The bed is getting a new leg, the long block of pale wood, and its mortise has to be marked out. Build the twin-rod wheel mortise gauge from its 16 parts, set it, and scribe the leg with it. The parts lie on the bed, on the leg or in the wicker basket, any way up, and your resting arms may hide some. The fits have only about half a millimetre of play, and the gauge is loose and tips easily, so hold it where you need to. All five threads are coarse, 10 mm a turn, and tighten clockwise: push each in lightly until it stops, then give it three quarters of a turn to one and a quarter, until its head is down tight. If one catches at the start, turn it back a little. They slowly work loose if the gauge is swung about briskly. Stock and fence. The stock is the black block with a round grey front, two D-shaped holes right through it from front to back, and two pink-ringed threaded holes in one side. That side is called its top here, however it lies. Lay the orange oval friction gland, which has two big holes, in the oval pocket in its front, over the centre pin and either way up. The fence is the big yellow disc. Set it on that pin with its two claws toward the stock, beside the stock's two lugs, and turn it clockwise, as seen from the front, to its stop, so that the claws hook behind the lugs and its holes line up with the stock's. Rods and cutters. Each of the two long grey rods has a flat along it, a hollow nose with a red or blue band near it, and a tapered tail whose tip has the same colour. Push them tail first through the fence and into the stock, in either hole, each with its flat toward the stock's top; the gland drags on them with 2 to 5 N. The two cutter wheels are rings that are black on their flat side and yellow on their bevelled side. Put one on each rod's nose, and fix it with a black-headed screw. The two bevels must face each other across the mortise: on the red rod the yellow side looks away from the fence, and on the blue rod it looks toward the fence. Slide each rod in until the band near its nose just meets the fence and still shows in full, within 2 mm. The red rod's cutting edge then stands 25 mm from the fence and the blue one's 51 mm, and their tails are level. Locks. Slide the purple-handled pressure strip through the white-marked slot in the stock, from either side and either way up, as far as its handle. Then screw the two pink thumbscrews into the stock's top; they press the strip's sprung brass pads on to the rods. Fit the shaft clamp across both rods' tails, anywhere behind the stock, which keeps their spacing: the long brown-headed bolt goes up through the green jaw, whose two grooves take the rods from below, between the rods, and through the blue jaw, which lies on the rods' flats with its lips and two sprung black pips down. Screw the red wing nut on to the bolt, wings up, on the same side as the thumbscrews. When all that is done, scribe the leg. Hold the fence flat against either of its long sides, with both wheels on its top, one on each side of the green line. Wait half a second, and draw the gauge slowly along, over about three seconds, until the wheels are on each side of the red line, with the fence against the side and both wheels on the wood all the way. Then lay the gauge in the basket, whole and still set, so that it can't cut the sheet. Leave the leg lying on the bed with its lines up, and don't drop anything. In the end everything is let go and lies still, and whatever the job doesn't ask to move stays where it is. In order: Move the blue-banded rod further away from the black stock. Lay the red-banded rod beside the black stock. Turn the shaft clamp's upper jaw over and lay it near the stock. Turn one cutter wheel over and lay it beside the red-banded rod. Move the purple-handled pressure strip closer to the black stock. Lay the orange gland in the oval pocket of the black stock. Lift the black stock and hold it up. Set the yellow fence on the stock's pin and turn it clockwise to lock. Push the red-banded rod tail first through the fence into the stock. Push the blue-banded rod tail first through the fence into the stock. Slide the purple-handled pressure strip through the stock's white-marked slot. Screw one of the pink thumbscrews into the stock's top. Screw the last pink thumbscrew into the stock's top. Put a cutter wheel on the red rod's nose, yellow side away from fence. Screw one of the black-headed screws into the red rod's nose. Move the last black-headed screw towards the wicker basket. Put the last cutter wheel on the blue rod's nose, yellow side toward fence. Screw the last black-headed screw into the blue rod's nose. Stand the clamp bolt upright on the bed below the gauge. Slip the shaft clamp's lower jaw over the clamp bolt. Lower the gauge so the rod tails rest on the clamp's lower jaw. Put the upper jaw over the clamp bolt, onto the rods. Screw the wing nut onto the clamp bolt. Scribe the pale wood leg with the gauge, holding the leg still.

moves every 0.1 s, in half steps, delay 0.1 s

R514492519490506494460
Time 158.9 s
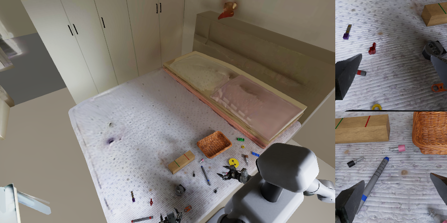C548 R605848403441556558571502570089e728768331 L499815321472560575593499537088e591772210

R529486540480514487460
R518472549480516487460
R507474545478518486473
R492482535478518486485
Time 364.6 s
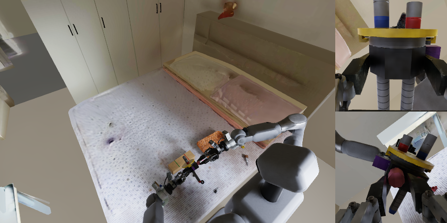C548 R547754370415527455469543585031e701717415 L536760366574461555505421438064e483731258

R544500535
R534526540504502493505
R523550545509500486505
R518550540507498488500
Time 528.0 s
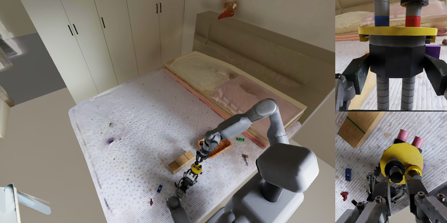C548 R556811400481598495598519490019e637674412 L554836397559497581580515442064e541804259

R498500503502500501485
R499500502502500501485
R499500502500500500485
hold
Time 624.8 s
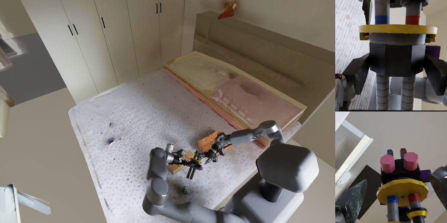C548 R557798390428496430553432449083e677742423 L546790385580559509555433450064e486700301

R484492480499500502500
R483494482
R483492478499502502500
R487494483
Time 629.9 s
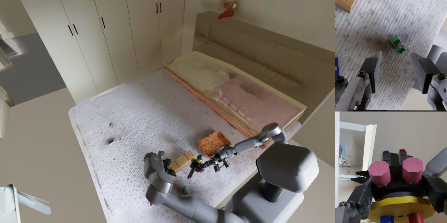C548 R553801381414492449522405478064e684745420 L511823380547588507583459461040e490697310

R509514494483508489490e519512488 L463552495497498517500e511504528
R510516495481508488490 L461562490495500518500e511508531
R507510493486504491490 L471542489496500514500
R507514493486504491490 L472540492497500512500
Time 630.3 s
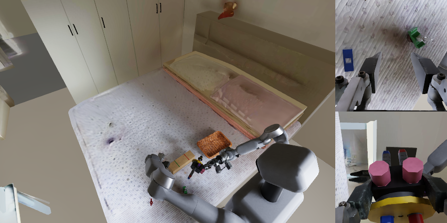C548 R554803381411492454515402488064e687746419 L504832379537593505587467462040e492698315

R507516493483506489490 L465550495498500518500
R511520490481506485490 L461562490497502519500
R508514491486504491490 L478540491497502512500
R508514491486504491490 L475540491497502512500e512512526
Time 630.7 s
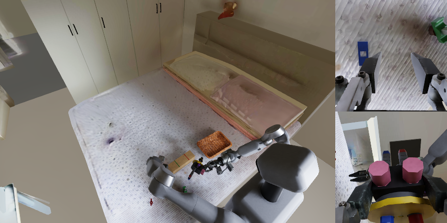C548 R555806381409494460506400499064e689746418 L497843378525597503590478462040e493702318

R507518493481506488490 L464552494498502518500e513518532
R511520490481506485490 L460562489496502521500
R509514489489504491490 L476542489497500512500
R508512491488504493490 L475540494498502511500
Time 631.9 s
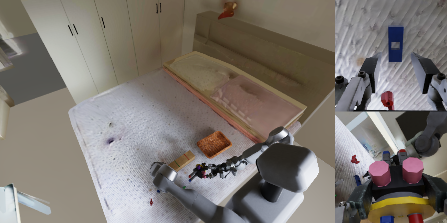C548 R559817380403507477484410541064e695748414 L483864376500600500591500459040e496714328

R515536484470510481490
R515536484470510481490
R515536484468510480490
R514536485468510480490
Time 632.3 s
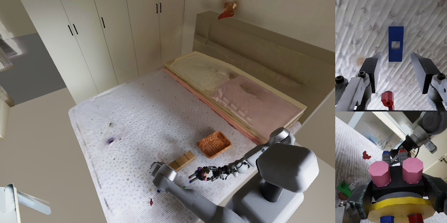C548 R561824379403517483477425562064e697748413 L483864375500600500591500459040e496714328

R512536484470510481490
R513538482470510481490e511510490
R513540482470510481490e509512489
R513540487470510481490
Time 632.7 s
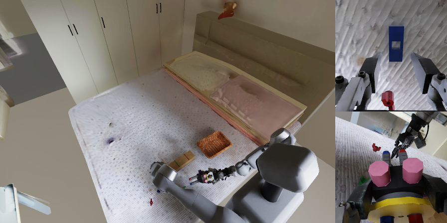C548 R564833378405528487474446580064e698749412 L483864376500600500591500459040e496714328

R510540488471510482490
R510540488471510482490
R511542483470510481490
R510544485470510481490 Le506494506
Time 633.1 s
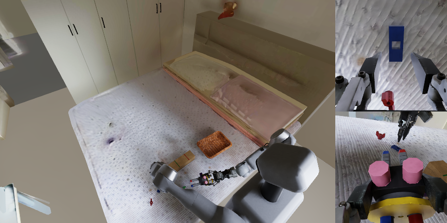C548 R567842377409539489476469592064e698750412 L483864376500600500591500459040e496714328

R508544484470508484490 Le506494506
R505526489484504492490
R501524491486504491490
R499530490481506488490
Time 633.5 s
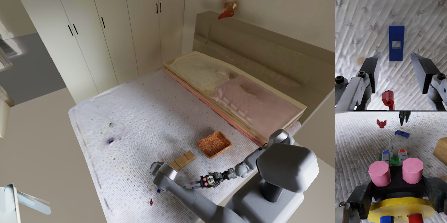C548 R568849376412547488480488597064e696752412 L483864375500600499591500458040e497713329

R499528490483504489490
R500518493490502494490e502512494
R494512491e499516494
R489508491
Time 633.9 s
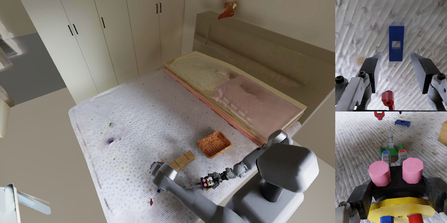C548 R568854375415551486483498599064e695754412 L483864375500600500591500459040e497713329

R488508490
R488506493
R490508494
R491508492
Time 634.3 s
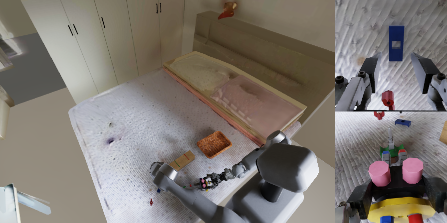C548 R566855375415551486483499599064e693756412 L483864375500600500591500459040e497713329

R491506492
R494504491
R497502493
R499502494
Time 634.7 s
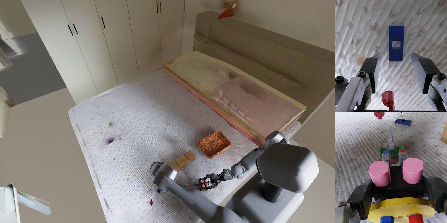C548 R565856375415551486483499599064e692757412 L483864375500600500591500459040e497713329

R500500496
R500500493
R500500496
hold
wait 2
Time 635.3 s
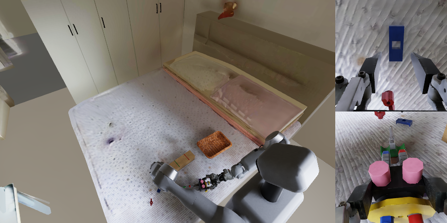C548 R565856374415551486483499599064e692757412 L483864375500600500591500459040e497713329

R494500498
R488502497499498502490
R488502497
R488504500
R487504499
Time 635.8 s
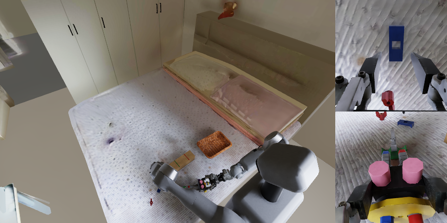C548 R563857373415550485482499598064e690758412 L483864375500600500591500459040e497713329

R489502498
R490504501
R488504500
R488504500
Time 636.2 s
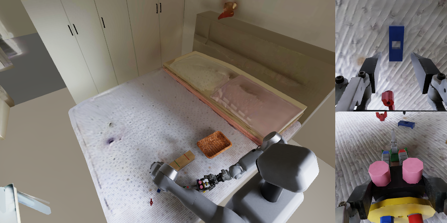C548 R560857373415550485482499598064e688759413 L483864375500600500591500459040e497713329

R487504499
R486504500
R488502500
R488502500
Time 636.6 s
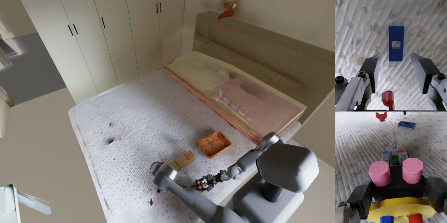C548 R558858372415550485482499598064e686761413 L483864375500600500591500459040e497713329

R486502500
R486502500
R486500500
R486500500
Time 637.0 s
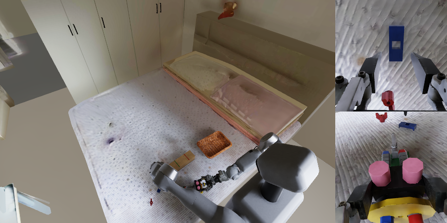C548 R555858372415550485482499598064e684762413 L483864375500600500591500459040e497713329

R486500500
R485500502
R485500502
R487500501
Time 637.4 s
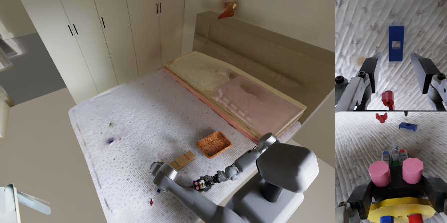C548 R553858371415550485482500598064e682763413 L483864375500600500591500459040e497713329

R489502502
R487504501
R489506502
R492506502
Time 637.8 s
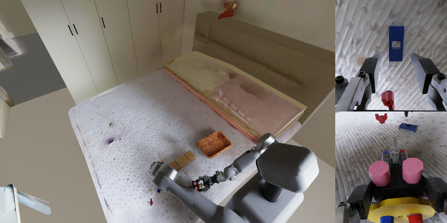C548 R551859371415550485482499598064e681765413 L483864375500600500591500459040e497713329

R496508502
R499508502
R500508500
R500508500
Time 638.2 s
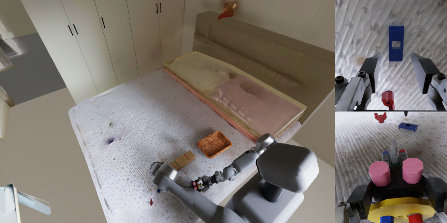C548 R550860371415550485482499598064e679765413 L483864375500600500591500459040e497713329

R502508501
R503510502
R504508500
R504508500
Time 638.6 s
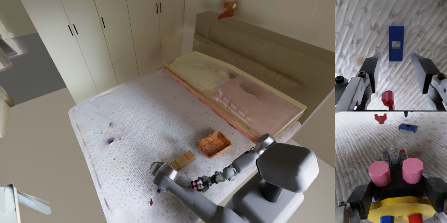C548 R549860371414549485482499598064e679766413 L483864375500600500591500459040e497713329

R504508500
R504508500
R504508500e508506495
R500500500
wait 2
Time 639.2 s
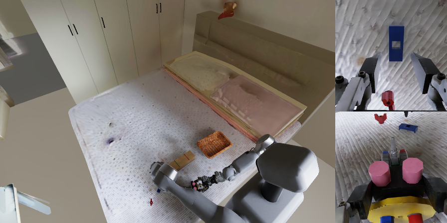C548 R549860371415550485482499598064e679767412 L483864375500600500591500459040e497713329

hold
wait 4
L501518498
L501534498
L502528497
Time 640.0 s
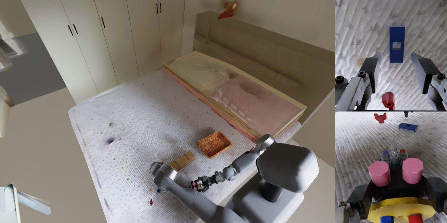C548 R549860371415550485482499598064e680766412 L483866375500600500591500458040e497714329

L500524500502498501500
L500524504
L504526500
L502518501
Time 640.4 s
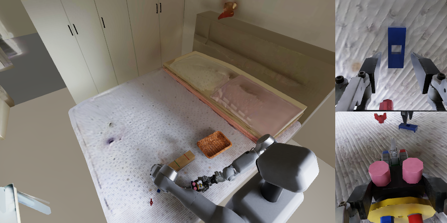C548 R549860371415550485482499598064e680766412 L483871375500600500591500459040e497719330

L500514504e494516494
L501512503e495516492
L500512500
L497512501
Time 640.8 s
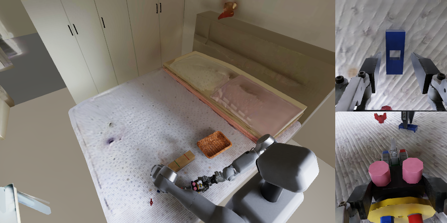C548 R549860371415550485482499598064e680766412 L484874375500600500591500459040e496722330

L497514501
L499512502
L501506503502500501466
L501502503503500499466
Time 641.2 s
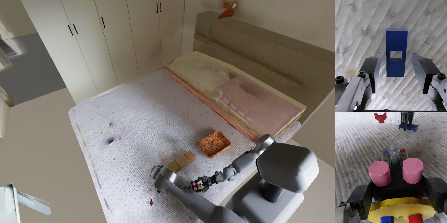C548 R549860371415550485482499598064e680766412 L483876375500600500591500459035e496724330

L502500501501500498477
L500500500500500500484
L500500500500500500484
L500500500500500500484
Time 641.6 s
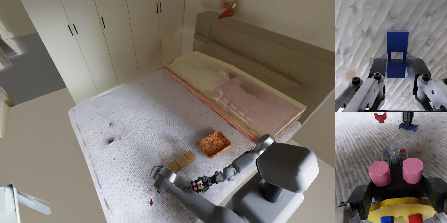C548 R549860371415550485482499598064e680766412 L483876375500600501591500459023e496723329

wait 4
L500482500
L500464500
L503450502
L513448499
L536454495500490500490
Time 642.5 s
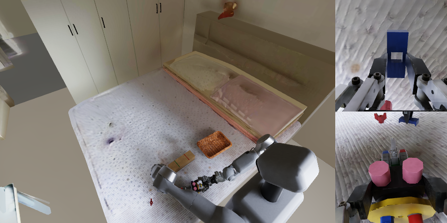C548 R549860371415550485482499598064e680766412 L484869375500600501591500459023e495718328

L557462491500478500490
L562472492501482498490
L564474493501484498490
L565472491501480498490e510464504
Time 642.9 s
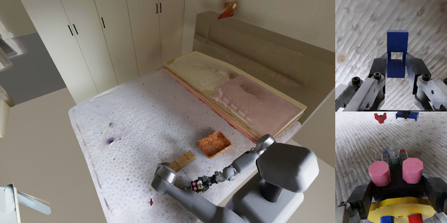C548 R549860371415550485482499598064e680766412 L493862374499600501596501472023e495710325

L574470492499480497490e516458512
L567470488497482501490
L567470488500482500490
L572470491501482498490
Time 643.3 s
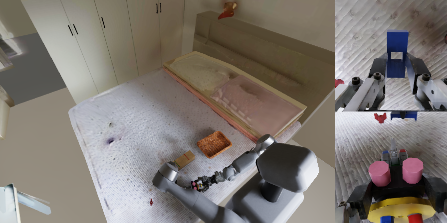C548 R549860371415550485482499598064e680766412 L507856372499600501599501488023e496704325

L570470490501480498490e517468511
L570470490500480500490e519466515
L562472487499482502490
L542484493500490500490
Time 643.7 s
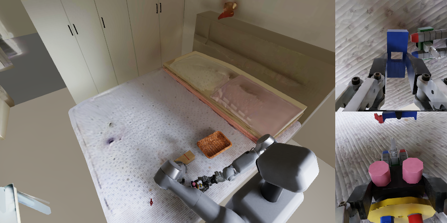C548 R549860371415550485482499598064e680766412 L520850370500600501600500504023e498699326

L535486496500492500490
L535486496500486500490
L540486497500488500490
L533490497500490500490
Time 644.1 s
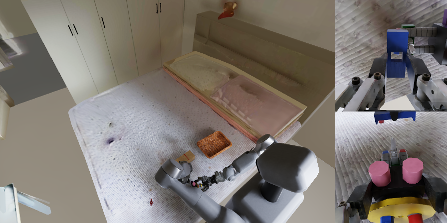C548 R549860371415550485482499598064e680766412 L528847369500600501599500513023e499697327

L525492497500492500490e490510489
L515494498e484514485
L514504497
L511510498
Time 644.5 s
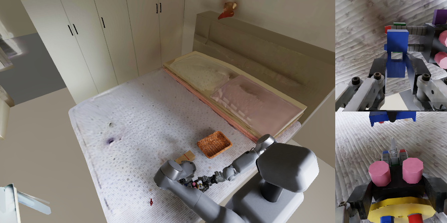C548 R549860371415550485482499598064e680766412 L532846369499600501598500518023e498699326

L507512497
L506510499e490520494
L504510500e488522493
L506510502
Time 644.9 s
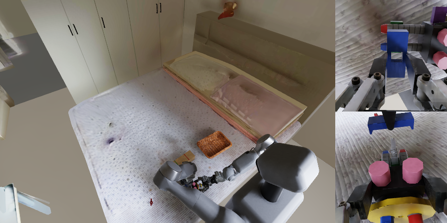C548 R549860371415550485482499598064e680766412 L534848368499600501598500518023e497702326

L502506501
hold
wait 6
L500506500
L500510500501500503490
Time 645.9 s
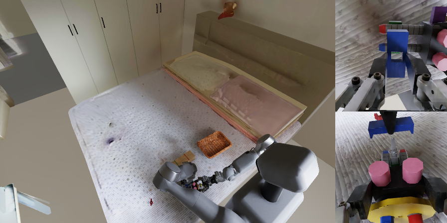C548 R549860371415550485482499598064e680766412 L534849369500600501598500518023e497703326

L500512500500502504490
L499512497500502504490
L499512497e490522494
L499512494e486526489
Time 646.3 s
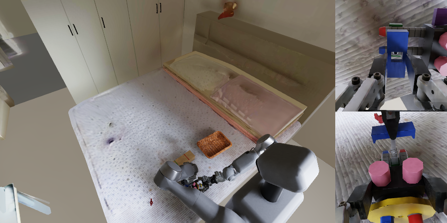C548 R549860371415550485482499598064e680766412 L534852369497600501599503517023e497705328

L503512499
L502508501
L500508500
L502508501
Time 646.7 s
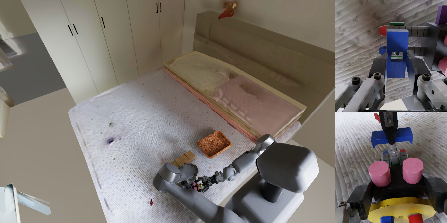C548 R549860371415550485482499598064e680766412 L534854368496600501598503517024e496709327

L502510501
L502508501e494514494
L500510500e493516493
L500510500
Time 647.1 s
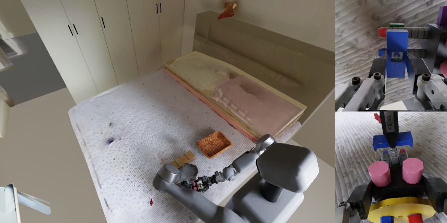C548 R549860371415550485482499598064e680766412 L534856369496600501599503517024e496711327

L500510500
L500508500
hold
hold
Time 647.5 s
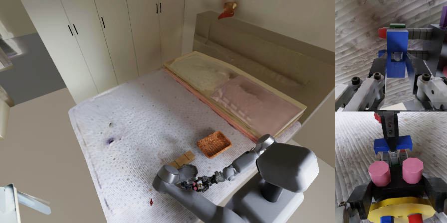C548 R549860371415550485482499598064e680766412 L534857369496600501598503517024e495713327

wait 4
L502500501
hold
hold
L502502501
hold
L500502500
L500502500
L502504501
L502504501
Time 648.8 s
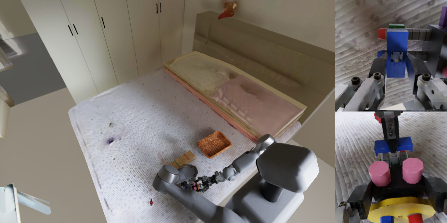C548 R549860371415550485482499598064e680766412 L534858369497600501598503517024e495713327

L500504500
hold
L499504502
L499504502
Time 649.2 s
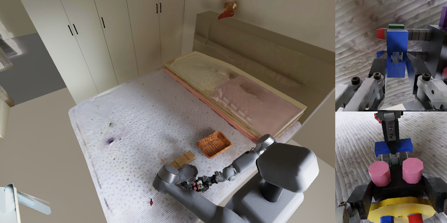C548 R549860371415550485482499598064e680766412 L534858369497600501598503517024e495714327

L498504499
L501504498
L501504498
L498504499
L498506499e496510495
L498506499e496510495
L500504500
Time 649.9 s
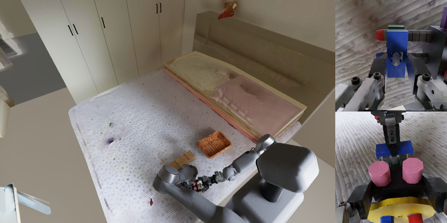C548 R549860371415550485482499598064e680766412 L534860369497600501598503517024e495715327

L499504502
L498506499
L498506499
L500506500
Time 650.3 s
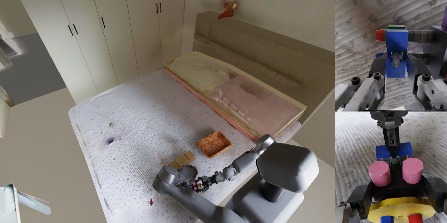C548 R549860371415550485482499598064e680766412 L534861369497600501598503517024e495716327

L499508502
L500510500
L500510500
L498512499
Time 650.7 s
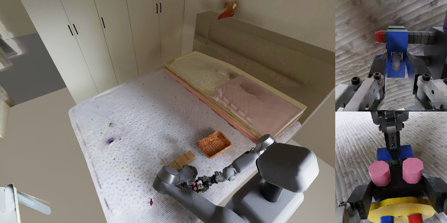C548 R549860371415550485482499598064e680766412 L534862369497600501598503517024e495717327

L498512499
L498512499
L500508500
Le494508494
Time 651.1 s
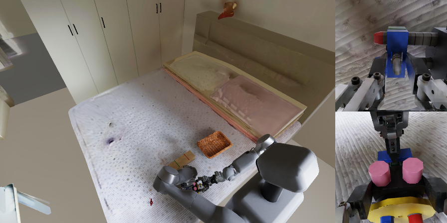C548 R549860371415550485482499598064e680766412 L534864369497600501598503517024e495719328

Le495506492
hold
hold
hold
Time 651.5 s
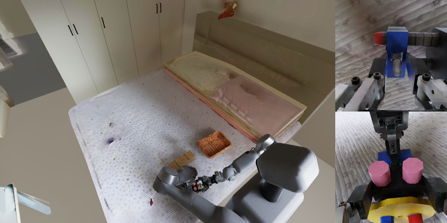C548 R549860371415550485482499598064e680766412 L534864369497600501598503517024e495720327

L500500500500500500514
L500500500500500500512
L500500500500500500509
hold
